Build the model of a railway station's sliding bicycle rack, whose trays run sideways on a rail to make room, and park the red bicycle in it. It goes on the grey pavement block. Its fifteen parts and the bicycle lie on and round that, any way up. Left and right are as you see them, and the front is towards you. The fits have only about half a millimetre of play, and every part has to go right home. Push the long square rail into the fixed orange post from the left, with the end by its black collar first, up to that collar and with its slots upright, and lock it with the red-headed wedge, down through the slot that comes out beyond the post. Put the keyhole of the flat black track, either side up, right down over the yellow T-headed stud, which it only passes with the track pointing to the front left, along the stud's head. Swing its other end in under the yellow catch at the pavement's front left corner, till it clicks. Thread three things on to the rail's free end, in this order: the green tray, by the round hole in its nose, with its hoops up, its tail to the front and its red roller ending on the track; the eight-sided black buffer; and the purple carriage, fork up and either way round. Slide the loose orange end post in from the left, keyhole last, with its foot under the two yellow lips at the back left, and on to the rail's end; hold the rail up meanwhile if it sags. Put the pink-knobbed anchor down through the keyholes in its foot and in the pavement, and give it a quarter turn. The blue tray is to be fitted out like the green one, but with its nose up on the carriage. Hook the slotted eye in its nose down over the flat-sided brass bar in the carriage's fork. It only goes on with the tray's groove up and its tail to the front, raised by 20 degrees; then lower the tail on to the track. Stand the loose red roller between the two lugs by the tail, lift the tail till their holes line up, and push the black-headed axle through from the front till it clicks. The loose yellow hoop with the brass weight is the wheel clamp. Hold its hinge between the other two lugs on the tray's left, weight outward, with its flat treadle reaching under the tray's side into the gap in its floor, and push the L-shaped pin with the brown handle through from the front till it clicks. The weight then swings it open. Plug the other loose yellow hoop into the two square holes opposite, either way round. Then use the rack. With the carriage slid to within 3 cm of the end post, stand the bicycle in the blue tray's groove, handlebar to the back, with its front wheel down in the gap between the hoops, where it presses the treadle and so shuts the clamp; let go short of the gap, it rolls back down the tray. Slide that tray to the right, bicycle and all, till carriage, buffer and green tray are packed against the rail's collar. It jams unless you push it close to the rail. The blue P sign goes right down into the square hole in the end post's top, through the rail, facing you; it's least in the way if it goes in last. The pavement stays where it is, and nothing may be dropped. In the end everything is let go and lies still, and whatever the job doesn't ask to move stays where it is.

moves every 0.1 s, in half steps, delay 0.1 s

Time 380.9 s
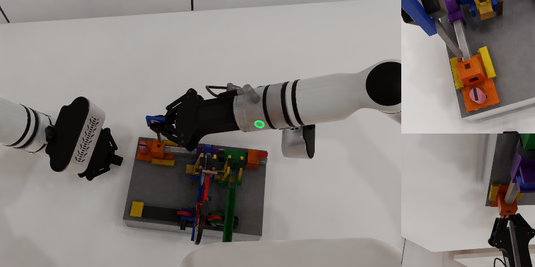C565 R479652322414550511488500401005e581607270 L462685321546588513468529410000e413592263

R498510504
R498512502
R498506502e501494508
R498502502e503492508
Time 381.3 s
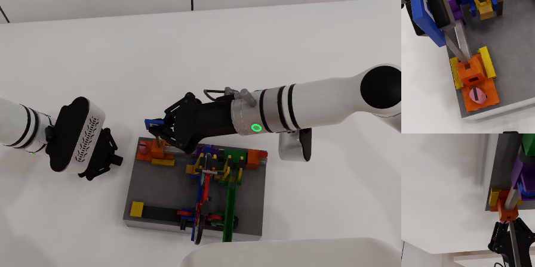C565 R478655322414550510488500401005e580607270 L462685321546588513468529410000e413592263

R503502506
R501500506
R502500504
hold
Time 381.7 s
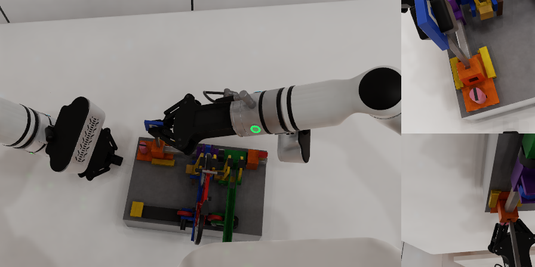C565 R478655322414550511488500401005e580607271 L462685321546588513468529410000e413592263

hold
R500496502
R500496502
hold
hold
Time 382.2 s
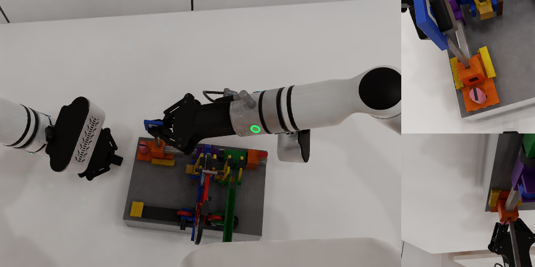C565 R478655323414550511488501401005e580607271 L462685321546588513468529410000e413592263

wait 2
R500502502
hold
R500502500
R498502500
R498504500
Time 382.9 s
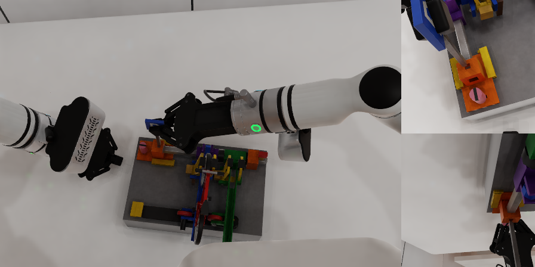C565 R478655323414550511488501401005e580607271 L462685321546588513468529410000e413592263

R498504500
R498502500
R498502500
R498504500e503494508
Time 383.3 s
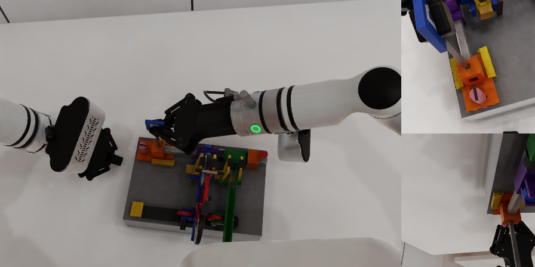C565 R478656323414550511488501401005e580607271 L462685321546588513468529410000e413592263

R500506500e503494508
R504504500
hold
hold
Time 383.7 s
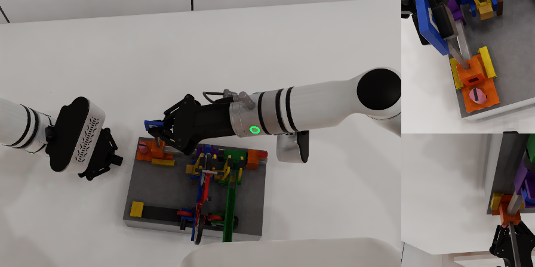C565 R478656323414550511488501401005e581606272 L462685321546588513468529410000e413592263

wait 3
R502506500
R500508500
R500508500
R500506500
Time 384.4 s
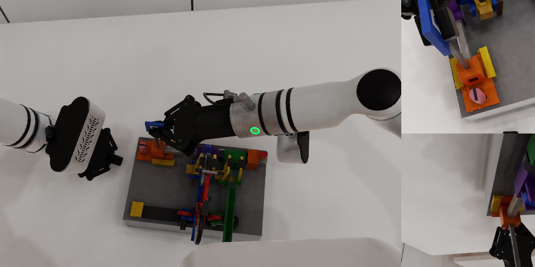C565 R478657323414550511488501401005e580606271 L462685321546588513468529410000e413592263

R500506500
R500508500
R500508500
R500510500
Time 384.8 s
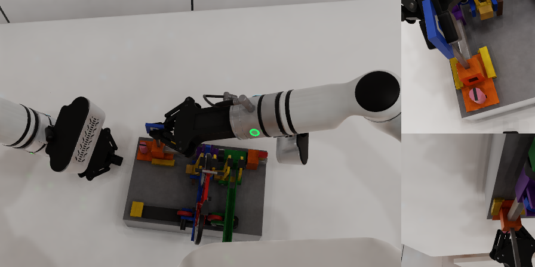C565 R478658323414550511488501401005e580607271 L462685321546588513468529410000e413592263

R500510500
R500510500e499496506
R500512500e499494508
R500510502
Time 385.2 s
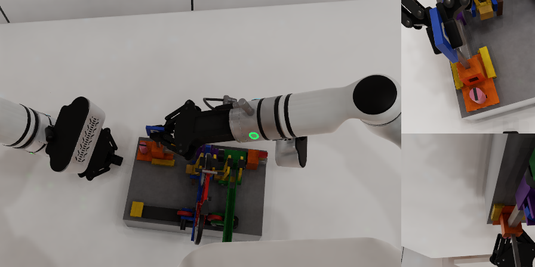C565 R478661323414550511488501401005e580607271 L462685321546588513468529410000e413592263

R500510502
R500510500
R500506500
hold
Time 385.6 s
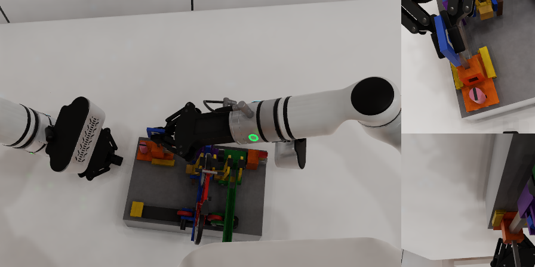C565 R478662323414550511488501401005e579607272 L462685321546588513468529410000e413592263

hold
hold
R500502500500498498514
R500502500500498498508
hold
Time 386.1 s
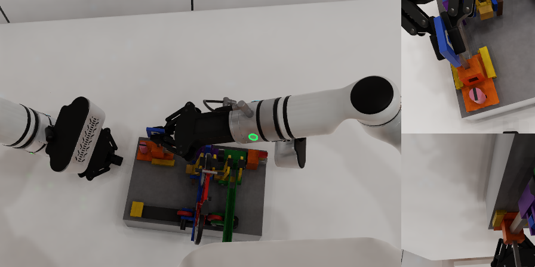C565 R478663323414550511488501401009e579606272 L462685321546588513468529410000e413592263

hold
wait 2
R516488498
R532476497500502502500
R540480498
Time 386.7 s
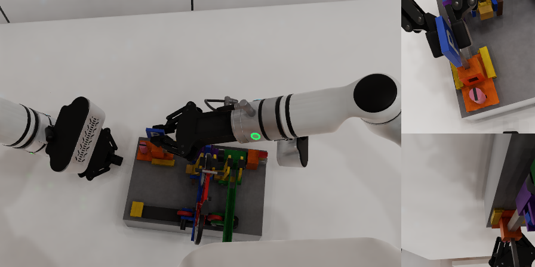C565 R481660322414550511488501401013e581606272 L462685321546588513468529410000e413592263

R534488498
R526490497
R520490498
R518492500
